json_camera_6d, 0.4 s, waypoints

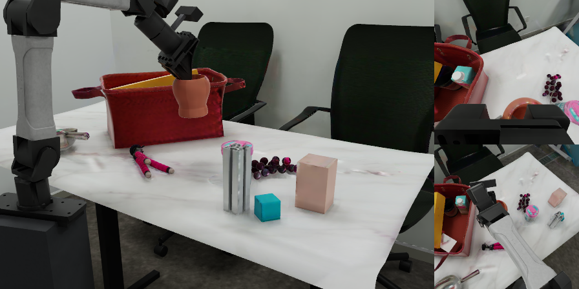R -80 -158 1199, 63 55 55, 49 27 -83, 16. Camera 432, -1 -95 -32
{"arm": {"position": [-0.080, -0.158, 1.199], "rotation": [0.606, -0.788, 0.106, 0.492, 0.267, -0.829], "gripper": 0.016}}

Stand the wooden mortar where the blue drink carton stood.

{"arm": {"position": [-0.050, -0.075, 1.164], "rotation": [0.641, -0.766, 0.056, 0.418, 0.287, -0.862], "gripper": 0.000}}
